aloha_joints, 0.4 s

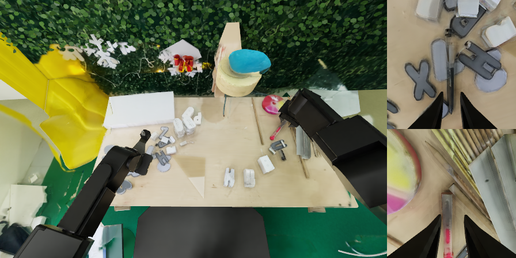R joints -32 23 30 -49 -52 -47 60, 585 -367 27, 6 -9 -99, -69 -72 2, 31. L joints -6 -20 -16 94 16 -5 -67, 418 209 35, 25 -10 -96, -37 -93 0, 23. Torso joints 118. Base. Camera 216 20 656, 48 1 -88, -1 -100 -1
[-0.105, -0.346, -0.288, 1.644, 0.287, -0.084, -1.172, 0.23, -0.559, 0.395, 0.517, -0.849, -0.903, -0.813, 1.053, 0.31, 0.118, 0.000, 0.000, 0.000]

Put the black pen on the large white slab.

[-0.105, -0.346, -0.291, 1.637, 0.287, -0.081, -1.170, 0.24, -0.559, 0.389, 0.513, -0.849, -0.903, -0.813, 1.053, 0.31, 0.118, 0.000, 0.000, 0.000]
